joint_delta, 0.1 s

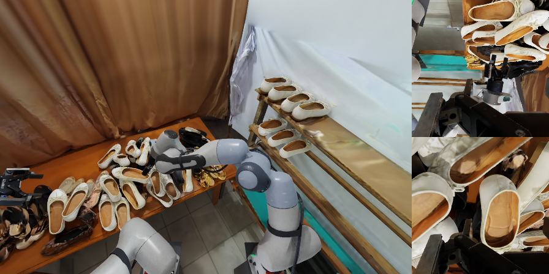R joints 18 42 46 -90 -10 145 -18, 413 401 204, -7 51 -86, -95 22 22, 88. L joints -37 -63 72 -85 14 63 89, 174 693 465, 36 -61 -71, 86 51 0, 88. Camera -129 70 1092, 68 -2 -73, 0 -100 3

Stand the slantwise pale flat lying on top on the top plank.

R503500497498498504502501
